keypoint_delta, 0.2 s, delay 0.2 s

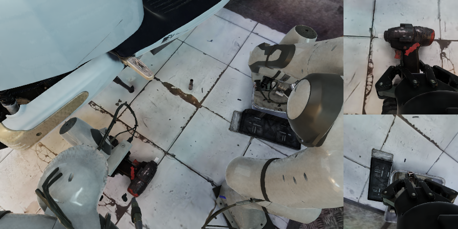R 400 831 506, -5 100 3, 7 -2 100, 22. L -202 925 154, 37 90 -23, -53 0 -85, 56. Camera 963, 0 92 40, 100 0 0

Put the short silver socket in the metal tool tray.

R557527529502499519505501474 L500500500522500534479500466
